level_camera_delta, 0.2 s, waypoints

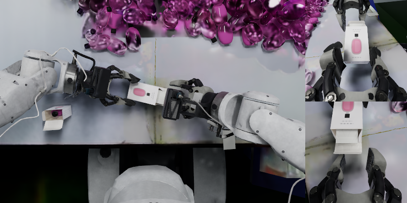R 46 819 -74, -69 71 14, 20 0 98, 44. L -58 803 -65, 97 17 -20, -20 0 -98, 51. Camera 863, -1 99 -12, 100 1 0

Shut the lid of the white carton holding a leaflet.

R490493504500500500501 L499500501500500498497
